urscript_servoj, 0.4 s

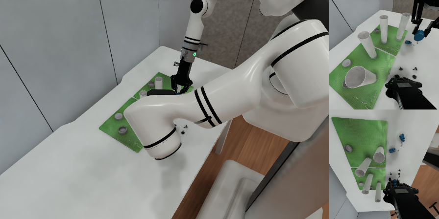R joints 98 83 -24 75 9 26 85, 333 -11 139, -2 44 -90, -100 -3 1, 19. L joints -40 -89 157 79 119 25 -177, 327 95 18, 23 -40 -88, -87 -50 0, 3. Camera 22 571 747, 37 -57 -73, -84 -54 0
servoj([1.7126, 1.4405, -0.4262, 1.3039, 0.1527, 0.4502, 1.4863]) # right
rq_move(175) # right
servoj([-0.6935, -1.5526, 2.7415, 1.3852, 2.0707, 0.4384, -3.0816]) # left
rq_move(244) # left

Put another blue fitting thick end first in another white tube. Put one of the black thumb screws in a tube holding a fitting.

servoj([1.8320, 1.3447, -0.4515, 1.3464, 0.1726, 0.5346, 1.5359]) # right
rq_move(205) # right
servoj([-0.6749, -1.5609, 2.7130, 1.3852, 2.0705, 0.4600, -3.0556]) # left
rq_move(255) # left
